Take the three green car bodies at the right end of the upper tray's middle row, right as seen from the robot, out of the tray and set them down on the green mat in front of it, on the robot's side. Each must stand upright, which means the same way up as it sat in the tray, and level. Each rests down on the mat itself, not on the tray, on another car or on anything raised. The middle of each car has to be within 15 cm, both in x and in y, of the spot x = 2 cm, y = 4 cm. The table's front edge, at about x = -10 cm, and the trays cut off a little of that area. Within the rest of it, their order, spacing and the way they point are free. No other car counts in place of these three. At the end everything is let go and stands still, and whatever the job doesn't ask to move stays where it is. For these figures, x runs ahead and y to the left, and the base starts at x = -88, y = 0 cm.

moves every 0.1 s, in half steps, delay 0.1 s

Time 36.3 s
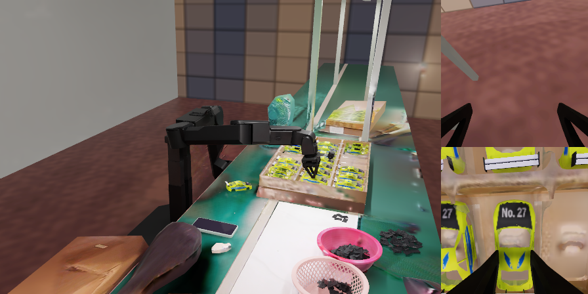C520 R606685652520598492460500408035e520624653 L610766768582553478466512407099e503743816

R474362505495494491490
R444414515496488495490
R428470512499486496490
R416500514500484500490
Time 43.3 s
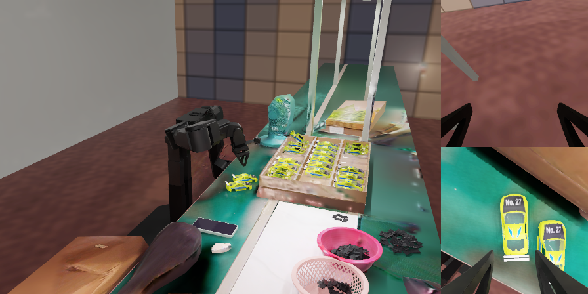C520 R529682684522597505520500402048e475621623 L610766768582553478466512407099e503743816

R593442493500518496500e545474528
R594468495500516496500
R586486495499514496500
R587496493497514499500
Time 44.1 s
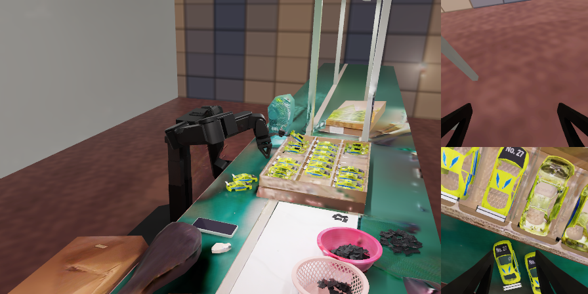C520 R558672679525597501499501400048e489616631 L610766767582553478466512407099e503743816

R583508492498514501500
R584508492500516500500
R586508491499516498500
R585508494497514499500e556494547
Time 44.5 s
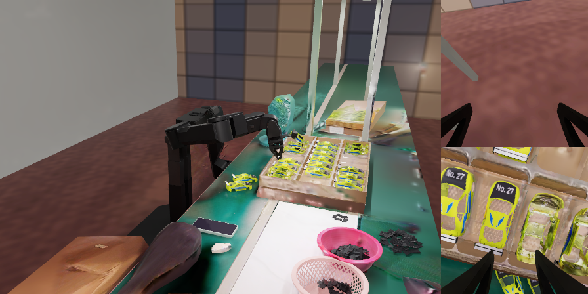C520 R572673677525597499489502401048e498617636 L610766767582553478466512407099e503743816

R583508492498514501500e556494552
R583504492498516501500
R583500492500516500500
R581510495498514501500
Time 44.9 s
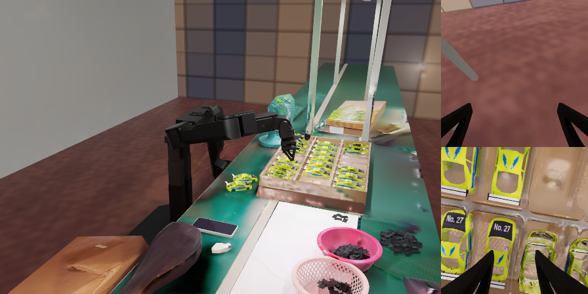C520 R587674675525597496480501402048e507617644 L610766767582553478466512407099e503743816

R583510492498516501500
R577508495498514501500
R554502497497510499500
R544502496497510499500
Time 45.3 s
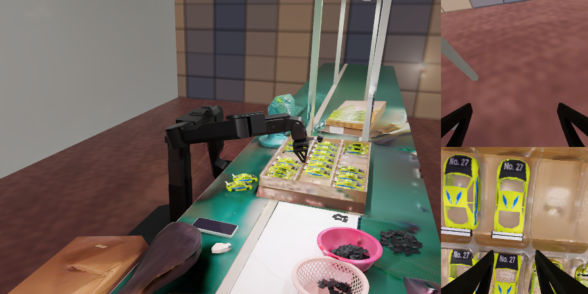C520 R600675673524597495471502404048e517619653 L610766767582553478466512407099e503743816

R542502497497508499500
R544506503497506499500
R536506506
R530504501498504501500e523498538
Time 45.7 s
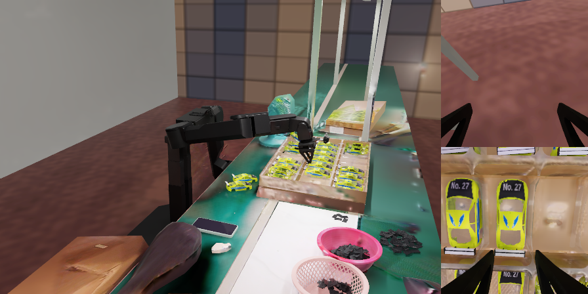C520 R607676672524597494467502406048e521620658 L610766768582553478466512407099e503743816

R526502501e520496537
R524498506497504499500
R522492509
R523494511497502499500
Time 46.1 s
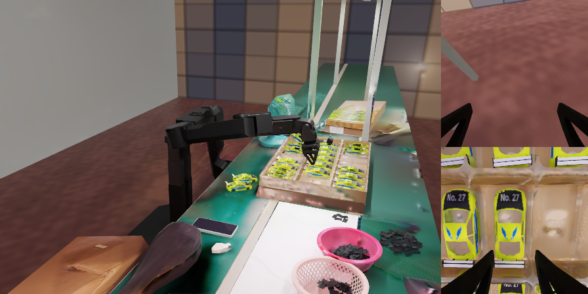C520 R610677670523597493464501407048e524621662 L610766768582553478466512407099e503743816

R521498511
R516502513
R509506512
R506504511
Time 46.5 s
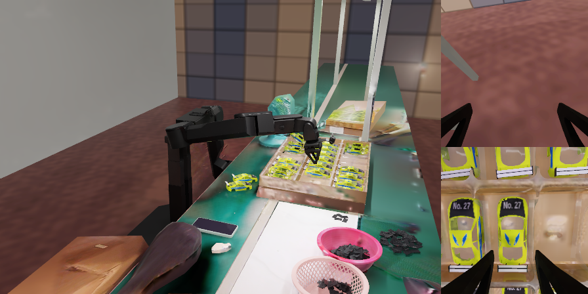C520 R613676670524597492463502407048e525621664 L610766768582553478466512407099e503743816

R504502511
R505502513
R505502513
R504502511
R503502507
hold
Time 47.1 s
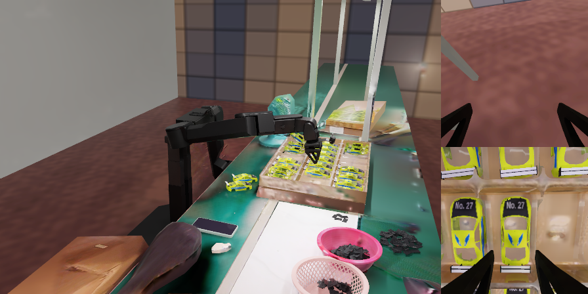C520 R613676672524597492463501407048e526621665 L610766768582553478466512407099e503743816

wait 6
R503516497
R505528496
R505536496501502502500
R504530499
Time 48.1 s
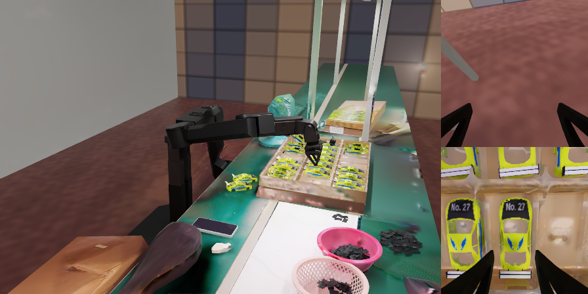C520 R614679671523597492463501407048e527623666 L610766768582553478466512407099e503743816

R504518499
R504514499
R503514497
R503516497
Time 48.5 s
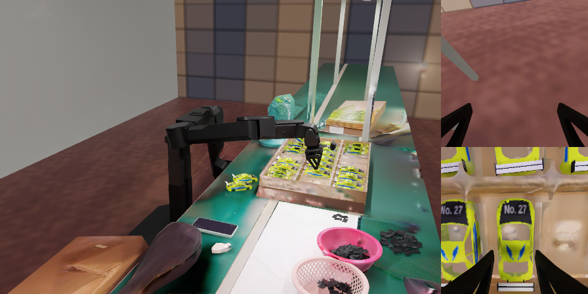C520 R614684671523597492463501407048e528625666 L610766768582553478466512407099e503743816

R504516499
R502510499
R502504499
hold
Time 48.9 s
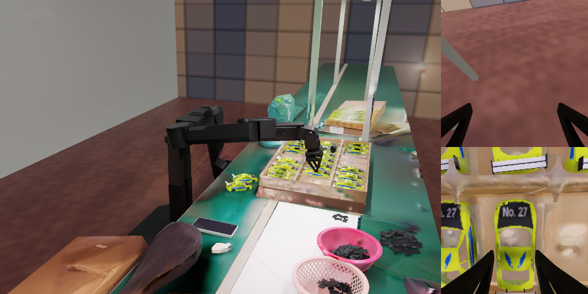C520 R615686671523597492463501407048e528627666 L610766768582553478466512407099e503743816

hold
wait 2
R500500500499502498460
R500500500499502498460
R499500503500500500465
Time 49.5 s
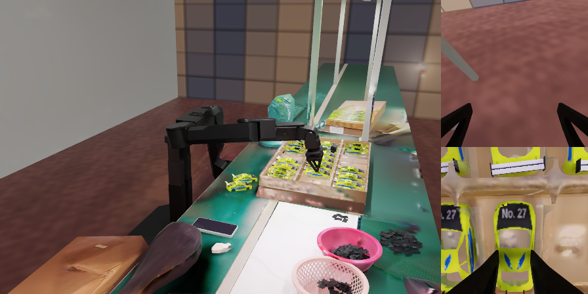C520 R615686670523597491462501408036e528627666 L610766768582553478466512407099e503743816

R498500501500500500465
R500500500500500500465
R502452499
R504404499
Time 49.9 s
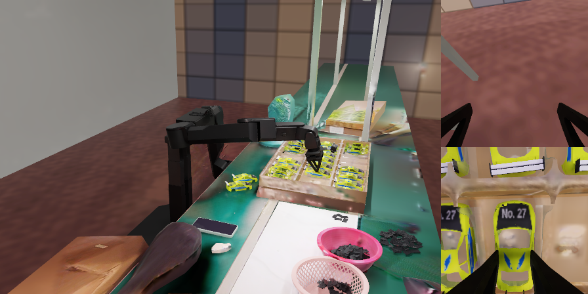C520 R615686671522597492462501407036e528626666 L610766768582553478466512407099e503743816

R489374506498496494490
R476362509496494491490
R448416520498488494490
R431472515501488497490
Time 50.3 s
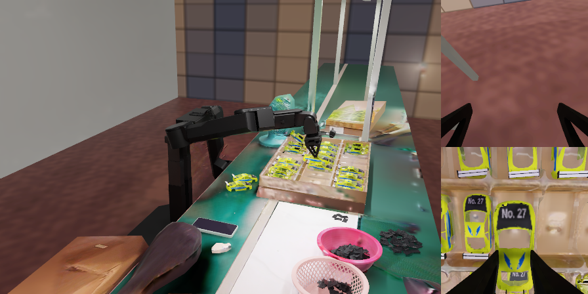C520 R612667674523597491466499406036e524617667 L610766768582553478466512407099e503743816

R420500521503484501490
R443498519503486501490
R444482527501486497490
R438478528503486497490
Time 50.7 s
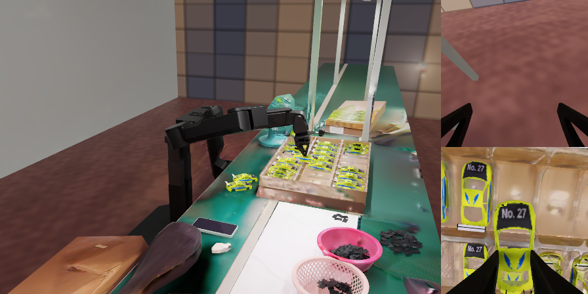C520 R600669678523597492474499404036e517613658 L610766768582553478466512407099e503743816

R421482528504484499490
R444484517501490497490
R444486521501488497490
R437486526501486497490
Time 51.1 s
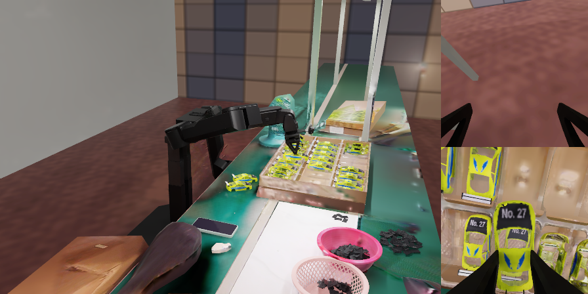C520 R589669683523597494482499402036e511611652 L610766768582553478466512407099e503743816

R423484527504484499490
R444482517503490497490e466498466
R445484518501488497490e469504469
R438490521501486497490
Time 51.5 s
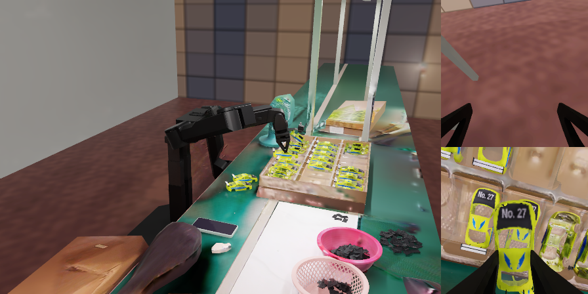C520 R578668688524597497490500401036e506610647 L610766768582553478466512407099e503743816

R424498524501484497490
R444496515501490497490
R443492519502488499490
R436488522502488499490
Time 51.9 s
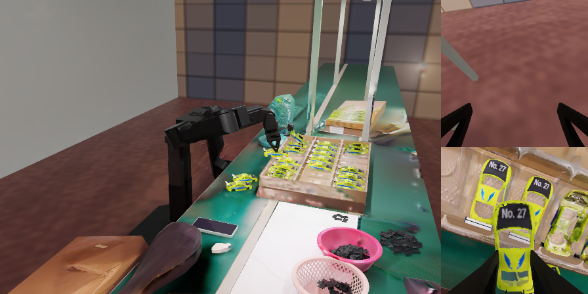C520 R567669693524597499499499400036e502611643 L610766768582553478466512407099e503743816

R424486524501486497490
R446486516500490496490e477506479
R445490519501488497490e482512479
R440496522502486495490
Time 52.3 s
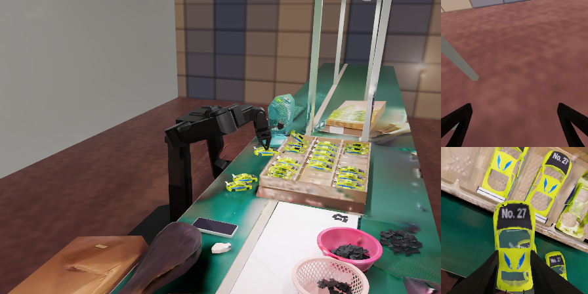C520 R556668698524597501507499400036e499611641 L610766768582553478466512407099e503743816

R424506524502484499490
R442506515501490502490
R453522511502490499490
R452542514503490501490e513544482
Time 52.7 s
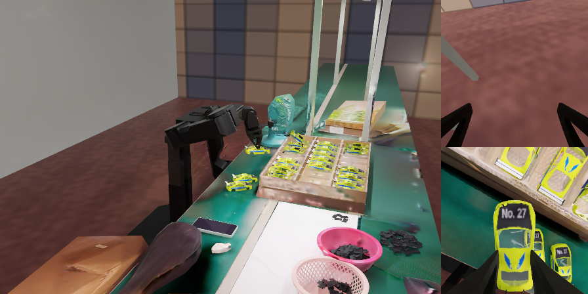C520 R546669703526597503515499401036e498613639 L610766768582553478466512407099e503743816

R438558517501486504490e521556482
R459538511503490501490
R480540503500494500490
R497552499500498496490
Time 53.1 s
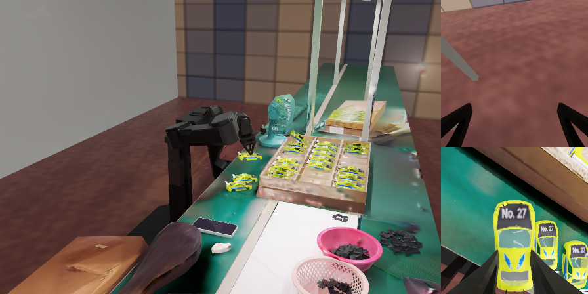C520 R538678706524597505521500402035e501621637 L610766768582553478466512407099e503743816

R491574499501496502490
R484562497500496506490
R490546497
R497538497497498499490
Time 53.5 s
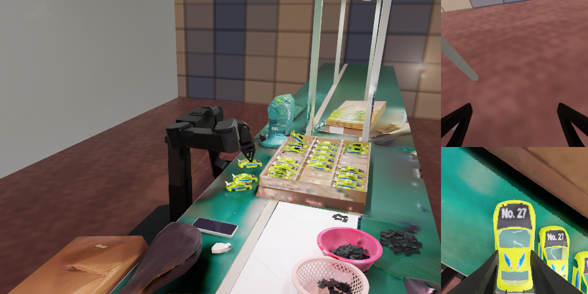C520 R538689706524597507523501403035e505628636 L610766768582553478466512407099e503743816

R492544496
R493536498
R494528500
R494522502
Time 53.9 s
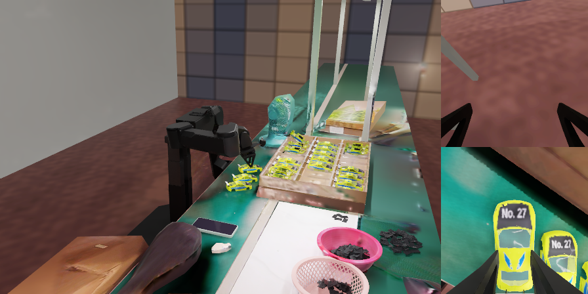C520 R538695705525597506523500403035e506632636 L610766768582553478466512407099e503743816

R494520502501496502490
R496518501
R497518497
R499518496
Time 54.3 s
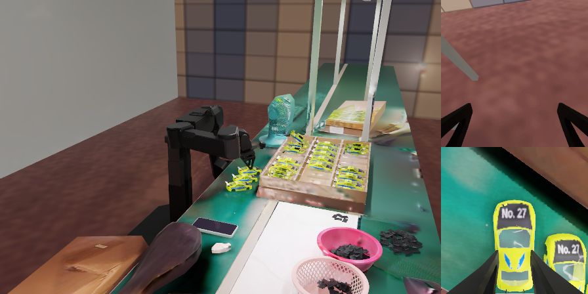C520 R538699706524597507524501403035e507634636 L610766768582553478466512407099e503743816

R497514497
R497508497
R497506497
R497506497
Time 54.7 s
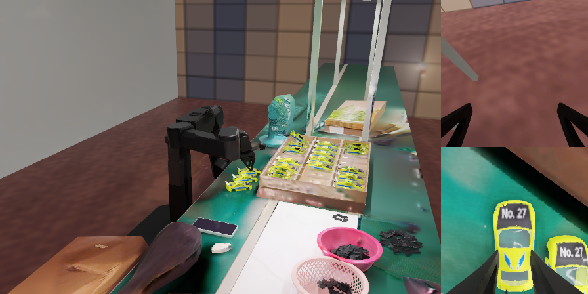C520 R538700706524597507525501403035e508635636 L610766768582553478466512407099e503743816

R497506497
R497506497
R497506497
R497506497
R497506497
R497506499
R497506499
R497506499
R497506497
R497506497
R497506497498500501514
R497506497498500501514
R496506500499500503513
hold
R503494501
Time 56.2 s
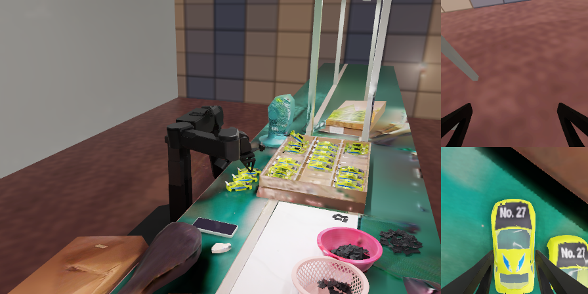C520 R537701705524597506525500403047e508635636 L610766768582553478466512407099e503743816

R503496501
R502496499
R502454499
R502410499
R509376490501500491500
R507376480501502491500
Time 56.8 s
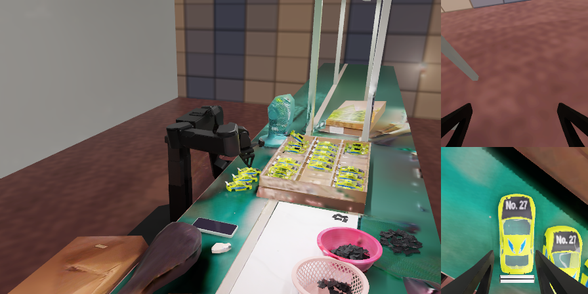C520 R535692706521598506527500404048e505629636 L610766768582553478466512407099e503743816

R501386463502506493500
R500386461502506493500
R504426471502506495500
R510464488502506493500
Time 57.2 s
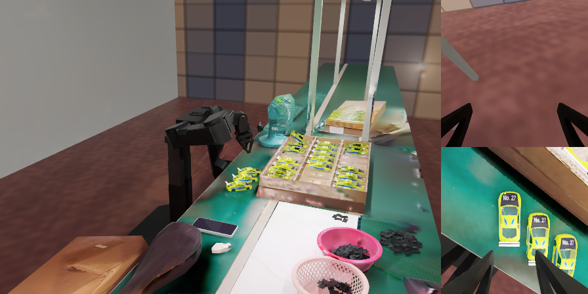C520 R534672701523597506527499404048e492617632 L610766768582553478466512407099e503743816

R505494496
R503496497
R501496497
R503496497
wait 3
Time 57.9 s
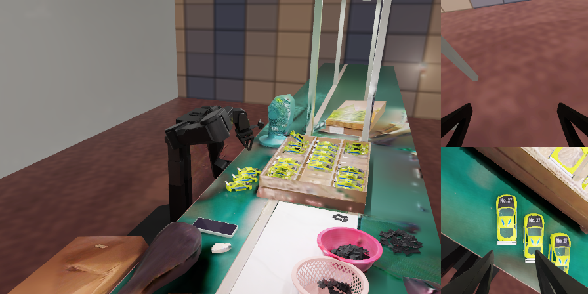C520 R534670700524597506526499403048e490616632 L610766767582553478466512407099e503743816

hold
hold
hold
hold
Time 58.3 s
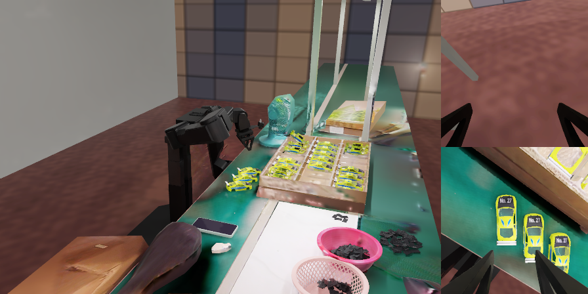C520 R535670700524597506525499403048e490616632 L610766767582553478466512407099e503743816

hold
hold
hold
hold
